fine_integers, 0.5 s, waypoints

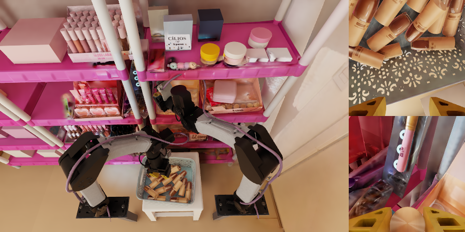R 422 45 127, 76 59 -26, 64 -76 11, 27. L 118 45 -75, -39 -17 -90, -21 -94 27, 36. Camera -101 -27 742, 55 1 -84, -1 -100 -2
42235,4526,12707,-20944,-8564,-16661,2656,11804,4457,-7540,28335,-3850,-5456,3572

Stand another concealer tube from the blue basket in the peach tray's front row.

42764,4768,11826,-21178,-8409,-16136,1314,9871,2867,-11356,28130,-13291,-3465,3520
